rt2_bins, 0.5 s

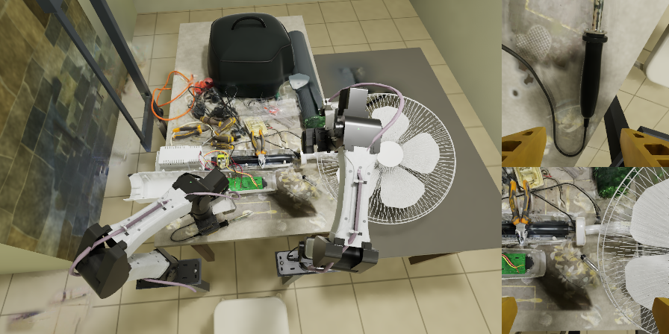R 274 -281 319, 48 -2 -88, -1 -100 1, 94. L 146 89 100, -1 0 -100, -93 -36 0, 52. Camera -125 -47 967, 46 -2 -89, -8 -100 -2

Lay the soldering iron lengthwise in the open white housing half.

0 128 128 128 128 128 128 0 129 128 124 128 127 128 114
